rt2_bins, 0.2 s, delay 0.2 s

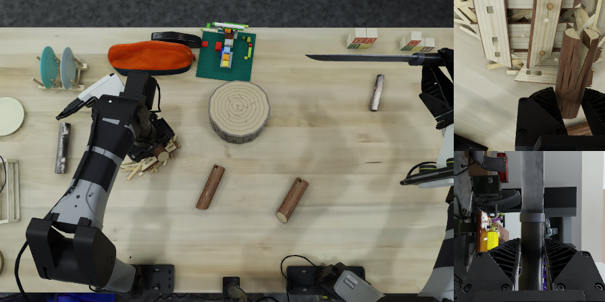R 432 -345 366, 86 50 -1, 1 -1 100, 29. L 338 198 74, -3 0 -100, 64 -77 -2, 33. Camera 177 10 870, 19 0 -98, 1 -100 0

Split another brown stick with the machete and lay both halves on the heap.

0 128 128 128 128 128 128 255 128 128 122 128 129 128 255
